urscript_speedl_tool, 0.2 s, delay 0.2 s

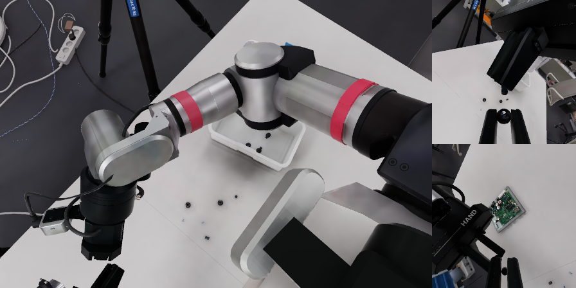R -213 639 -8, -24 75 -62, -15 60 79, 6. L -200 668 -51, 36 30 88, 79 -61 -11, 14. Camera 940, 0 95 31, 100 0 0

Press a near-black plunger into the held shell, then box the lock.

speedl(in_tool([-0.003, 0.010, -0.007, 0.00, 0.00, 0.00]), a=5) # right
rq_move(255) # right
speedl(in_tool([0.000, 0.000, 0.000, 0.00, 0.00, 0.00]), a=5) # left
rq_move(255) # left
